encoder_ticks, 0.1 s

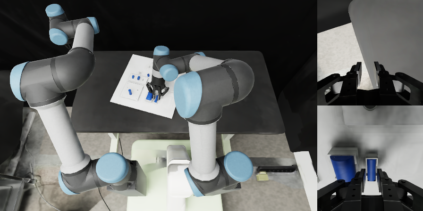R joints -163 -63 105 -113 -77 33, 427 79 38, -36 12 -93, -31 -95 0, 20. L joints -167 -51 70 -109 -90 31, 690 553 135, 1 1 -100, -30 -95 -1, 21. Camera -144 47 1025, 46 2 -89, -1 -100 -2
197,1329,3240,759,1168,2425,20,154,1472,2843,802,1026,2402,21

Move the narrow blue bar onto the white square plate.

197,1329,3240,759,1168,2425,18,154,1472,2843,802,1026,2402,21
